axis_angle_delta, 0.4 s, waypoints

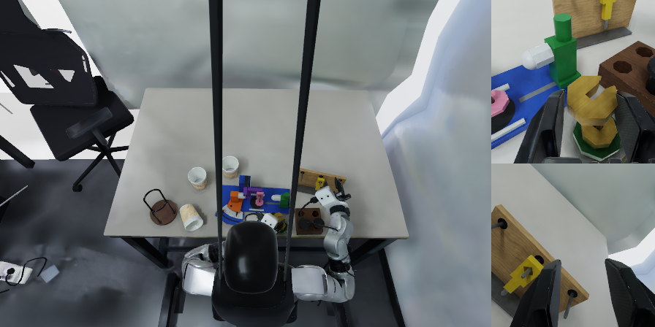R 331 -260 194, 98 2 -18, 14 -71 69, 31. L 242 -88 82, 74 -57 -35, -61 -80 1, 36. Camera -117 3 1061, 51 3 -86, 3 -100 -2

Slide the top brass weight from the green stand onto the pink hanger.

right position: 0.0 -0.1 0.0; rotation: -0.01 -0.12 0.99 0.3; gripper: 3.2
left position: 2.4 5.1 1.0; rotation: -0.07 0.01 1.00 17.7; gripper: 2.3
